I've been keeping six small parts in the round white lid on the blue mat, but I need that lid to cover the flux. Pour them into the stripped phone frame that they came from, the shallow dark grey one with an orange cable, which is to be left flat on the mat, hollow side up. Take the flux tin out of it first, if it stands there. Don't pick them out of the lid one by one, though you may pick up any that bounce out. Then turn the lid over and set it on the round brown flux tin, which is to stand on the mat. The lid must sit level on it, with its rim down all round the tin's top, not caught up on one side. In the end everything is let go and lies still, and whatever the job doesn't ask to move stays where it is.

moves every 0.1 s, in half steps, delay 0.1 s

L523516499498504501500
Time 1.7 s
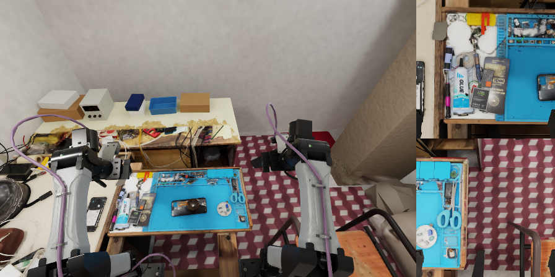C546 R563645354497587549600501505090 L417649349501590544600497504090

L544532501496508501500
L565544501495512504500
L568540504497510505500
L565536507500506506500
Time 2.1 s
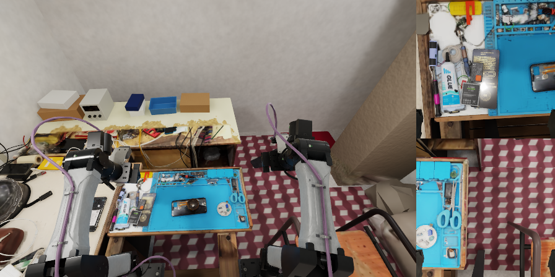C546 R563645354497587549600501505090 L424655348504592539600497498090

L536520510
L536522510503500503500
L543528510503502503500
L561540509499508504500
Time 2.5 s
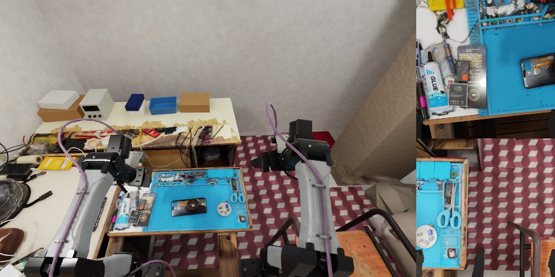C546 R563645354497587549600501505090 L434662348504594535600499491090

L544528508
L540528513501502504500
L544536514499502504500
L562550512495508506500
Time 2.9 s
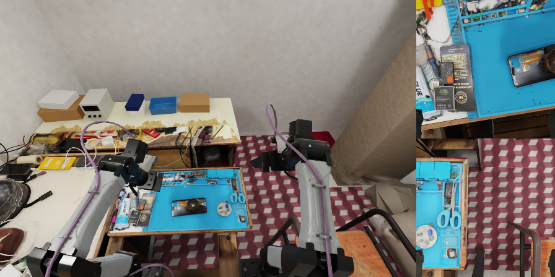C546 R563645354497587549600501505090 L443667347505594532599500484090

L545538511497504503500
L543536512499504502500
L546538513499506502500
L562550511495512504500
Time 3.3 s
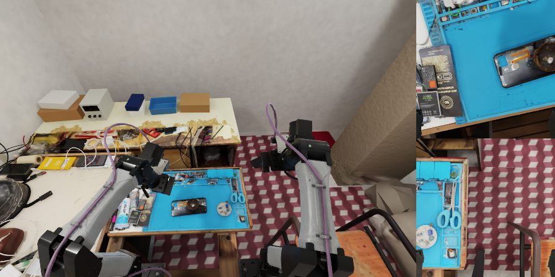C546 R563645354497587549600501505090 L452674347505596528597501478090

L547540509495508504500
L545540509495510504500
L549542510495512506500
L561554509492516507500
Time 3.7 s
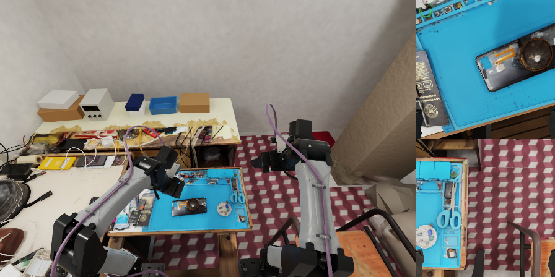C546 R563645354497587549600501505090 L461681348506597523595502469090

L546542507493512504500
L544540508493514504500
L548538508493518504500
L557544508489522505500
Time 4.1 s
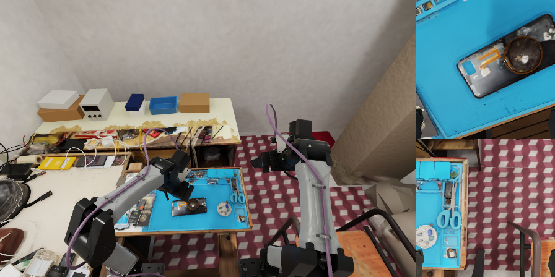C546 R563645354497587549600501505090 L469689347504599516592503461090

L547528509494518502500
L537520512496518499500
L533514511493520498500
L536520510492522500500
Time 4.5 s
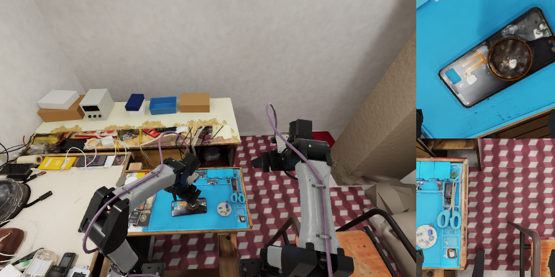C546 R563645354497587549600501505090 L474696348501599511588504453090

L533522505490522501500
L527514500492518500500
L521510502492518500500
L517508501492518500500
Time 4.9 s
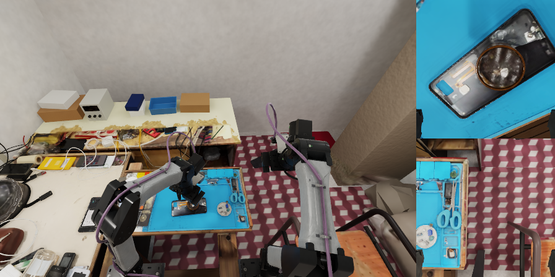C546 R563645354497587549600501505090 L478700349500600506584503445090

L516512497488520502500
L513514494486522502500
L513514494486522502500
L510508493490518501500
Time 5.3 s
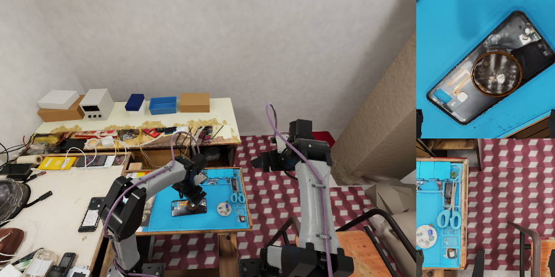C546 R563645354497587549600501505090 L479702349499600502579502439090

L508504491492512500500
L506498494494508500500
L506498494496506499500
L507498496496504499500
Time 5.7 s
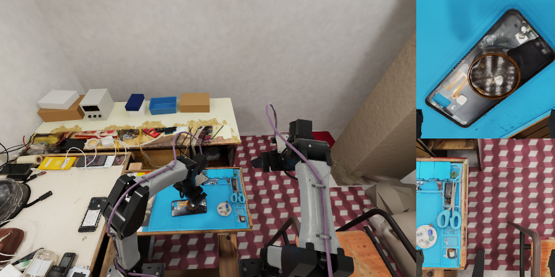C546 R563645354497587549600501505090 L480703349499600500576501435090

L506500494
L505500496
L503500497
hold
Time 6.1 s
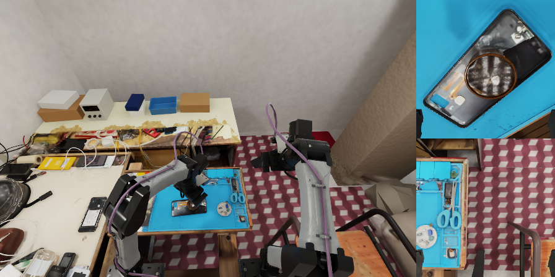C546 R563645354497587549600501505090 L481703349499600499575500434090

hold
hold
hold
L502526499501500502495
L504546499499500504495
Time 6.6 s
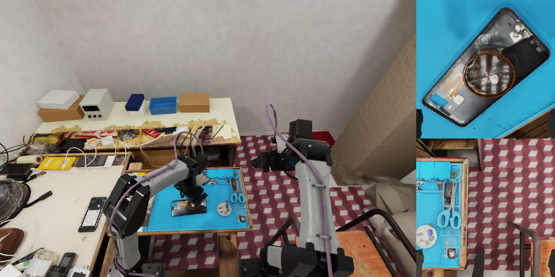C546 R563645354497587549600501505090 L481703349499600498575499434089

L501548496499500504490
L497554497499498504492
L496548499501498504495
L497546503
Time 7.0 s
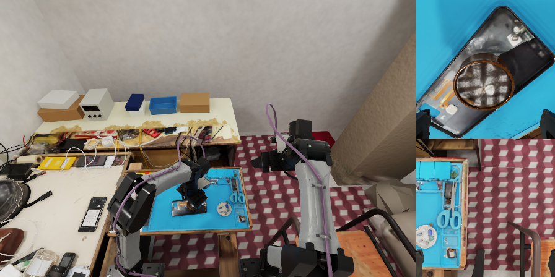C546 R563645354497587549600501505090 L482709348498600496574499433078

L494536502
L494530500
L494526500
L491528497
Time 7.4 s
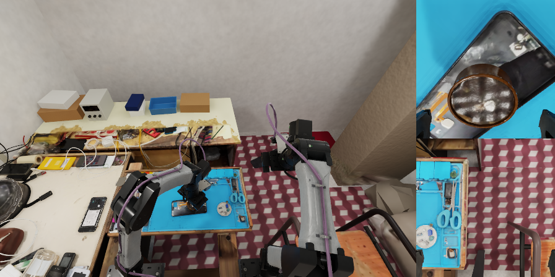C546 R563645354497587549600501505090 L482713348498600496574499433077

L491526497
L491524497
L493524496
L491524497
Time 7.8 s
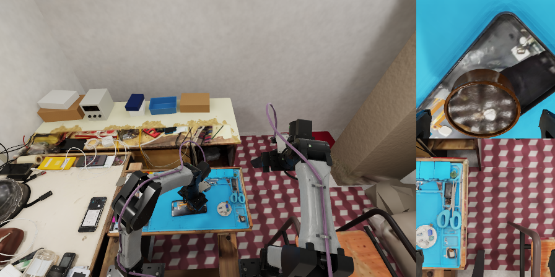C546 R563645354497587549600501505090 L482716348498600497574499433077

L490526495
L491520497
L491516497
L491512497
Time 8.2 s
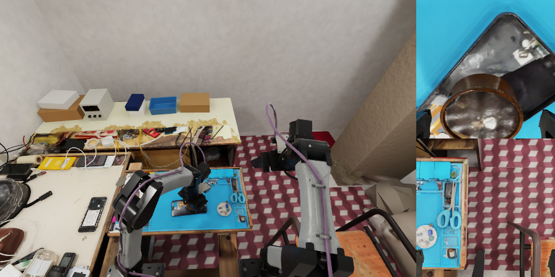C546 R563645354497587549600501505090 L482718348498600497574499433077

L490512495
L490512495
L491508497
L494504500
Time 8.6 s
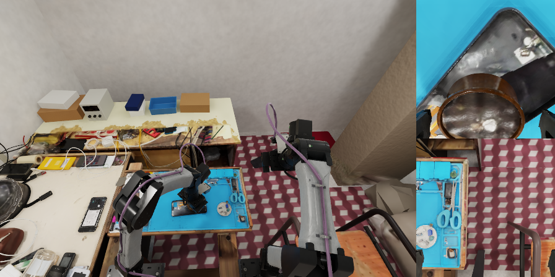C546 R563645354497587549600501505090 L481719347498600496574499433077

L496502501
L496500501
hold
hold
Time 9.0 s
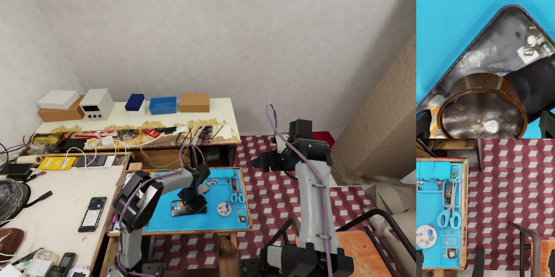C546 R563645354497587549600501505090 L481719347497600497574500433077

hold
L500500500500500500495
L500500500500500500495
L500500500500500500490
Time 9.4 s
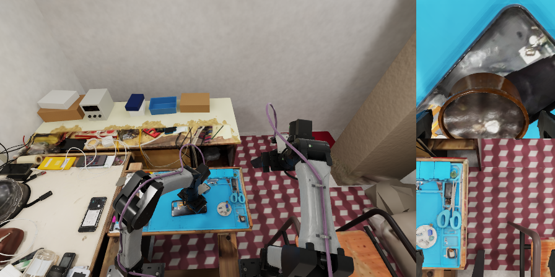C546 R563645354497587549600501505090 L481719347497600497575500433074

L500500500500500500490
L500500500500500500490
L500500500500500500490
L500500500500500500490
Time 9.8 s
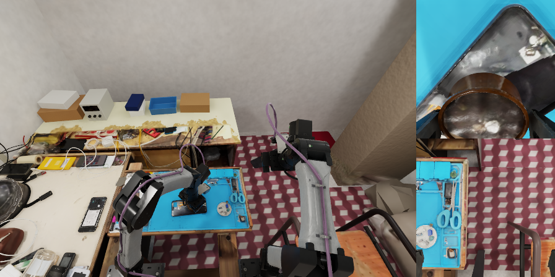C546 R563645354497587549600501505090 L481719347497600497575500433059

L500500500500500500490
L500500500500500500490
L500500500500500500495
L500500500500500500495
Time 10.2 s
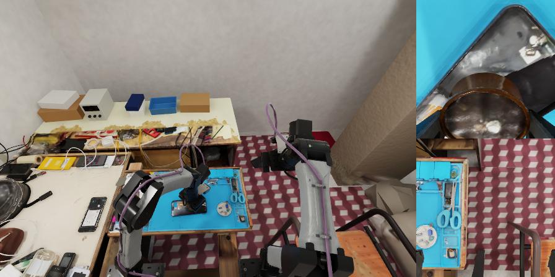C546 R563645354497587549600501505090 L481719347497600497575500433056

R484520496496504501500 L500494500500500500495
R467540493494510502500 L500488500500500500505
R451558490493514504500 L500480500
R447556489495522504500 L501472502
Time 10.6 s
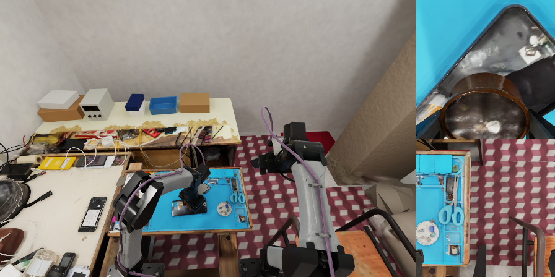C546 R559651353496590544600502505090 L481719347497600497575500433056

R452550494499526502500 L501466502
R455550497499530502500 L486460515
R458554498499532504500 L469456528
R458554498499534504500 L455454537505500496500
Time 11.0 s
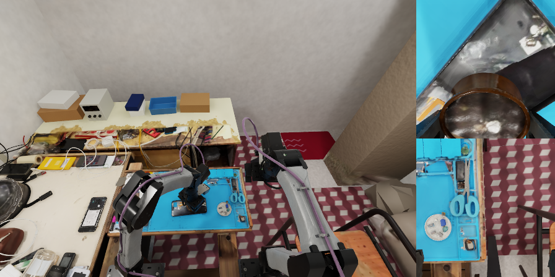C546 R549662350498592538600503499090 L479718346495600495575500434056

R456554499499534504500 L440456543507502496500
R454554499497534505500 L436462544507506496500
R454556501495536506500 L436466544507508496500
R454564501493538504500 L434474543505510496500
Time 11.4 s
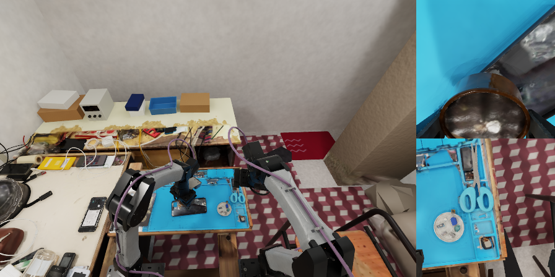C546 R541672348500594534599505487090 L469716352496600495577500437056

R454568499491538505500 L433478541506510498500
R455566497491538505500 L434480543508510498500
R455566497489540505500 L436490543508510498500
R453568497489542505500 L438500544507510496500
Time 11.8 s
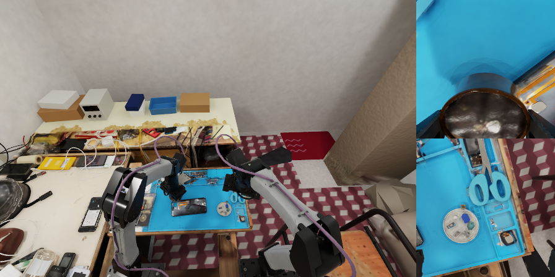C546 R532683347502597526596505473090 L457716357496600494578499437056

R461560497489538505500 L450504540505510496500
R463560495487540506500 L473512529506510498500
R467554493488540508500 L493514519504512499500
R469550493488536508500 L503510516506510498500
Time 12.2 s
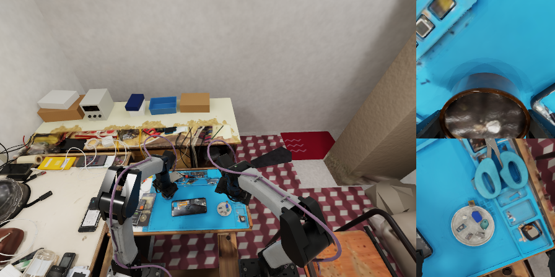C546 R526693346504598519590504456090 L449717361497600495577500437056

R474544489485534507500 L503510510503508497500
R478538490485530507500 L502510506501506498500
R480532489485526507500 L502510501
R483526491487522506500 L504510501
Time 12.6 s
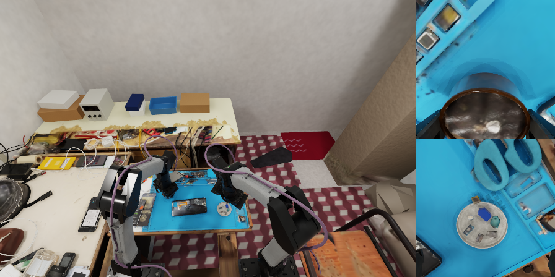C546 R522700346504599511582504442090 L449719362497600497576501435056

R487516491490516503500 L504506501
R489514493490516503500 L502506501
R491514492489518503500 L502506499
R492516494487520504500 L502506499
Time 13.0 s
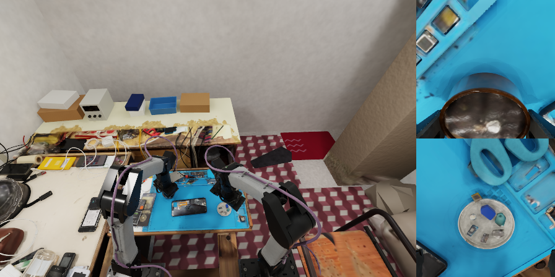C546 R520704345502600507576503435090 L449719363497600497576501435056

R492516494485522505500 L504506499
R493510498489518503500 L504506499
R494502500493514504500 L504504499
R498498501496510501500
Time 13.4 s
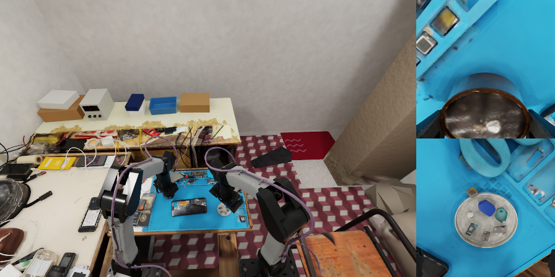C546 R519707344500600501571501430090 L449720363497600497576501435056

R498496501498506501500
R500496500
R500496500
R502496499
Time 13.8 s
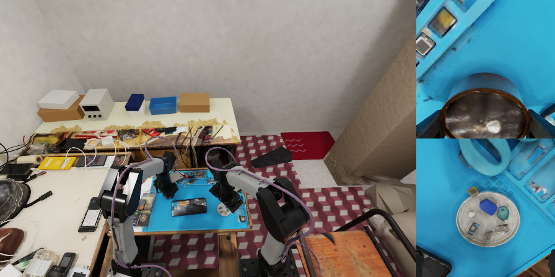C546 R518707345499600501569501428090 L449720363497600497575500434056

R503498497
R505500494
R505502494
R503500497
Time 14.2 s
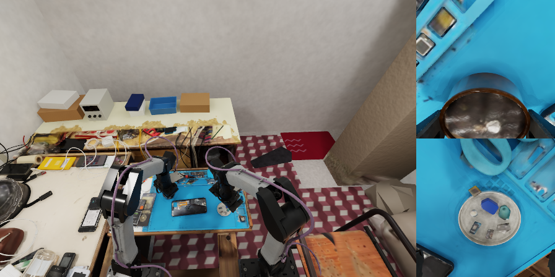C546 R518706345500600501569501427090 L449720363497600497575500433056

hold
hold
hold
hold
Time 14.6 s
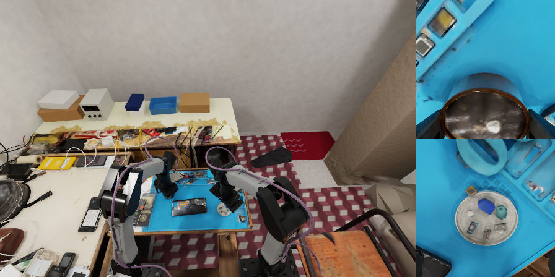C546 R519706344500600500569500427090 L449720363497600497575500433056

L500502500500500500521
L500502500500500500521
L500500500500500500513
L501496502
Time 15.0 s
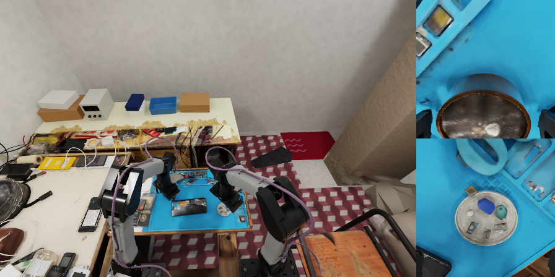C546 R519706344500600500569500427090 L449721362497600497575500433076

L501494502
L501494502
R496522501500500500495 L501478502502500499505
R494544500500500500495 L501460502502500499505
R494554500500500500493 L501442504502500499511
R496554495 L502430506504500499509
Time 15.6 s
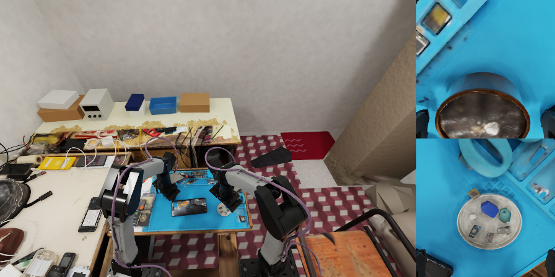C546 R518709345500600500569500427084 L449720362497600496575500433083

R497542497 L503424510506500498505
R496534499 L502432506
R498524499 L501448504
R499526496 L500464500
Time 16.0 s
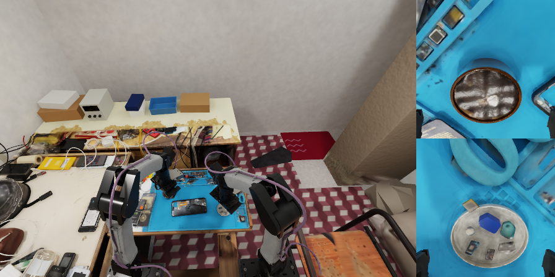C546 R518714345500600500568500427081 L449713363497600496575500433089

R500526494 L501472502
R503530489 L502472506
R503526489 L502474508
R503524491 L502474508506500498500
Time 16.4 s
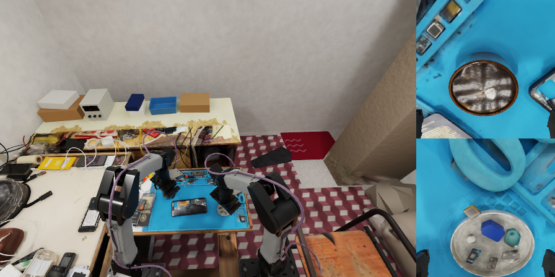C546 R518717345500600500568500427081 L449712362496600495575499433089

R502524491 L503476510506500498500
R502524491 L502482508
R503524489 L501492504
R503520489
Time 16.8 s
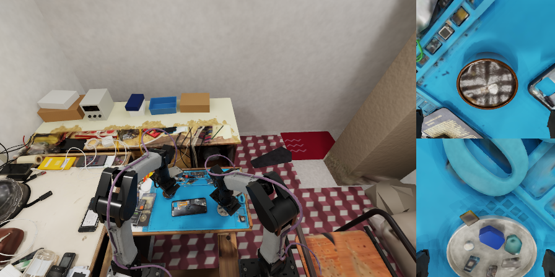C546 R518719345500600501568501427081 L449709363497600498575501433089

R503516489
R503514491
R503512491
R503512489
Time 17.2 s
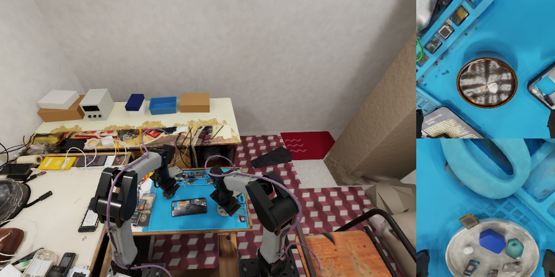C546 R518720345500600501568501427081 L449709363497600497575500433089

R502510491
R501506496
hold
hold
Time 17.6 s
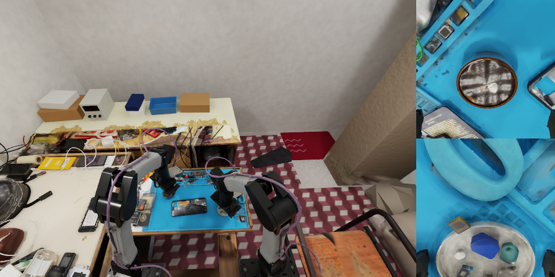C546 R519721344500600500568500427081 L449709363497600497575500433089

hold
R499500498500500500495
R499500498500500500495
R501500496499500498490
R499500496499500498490
R499500498500500500490
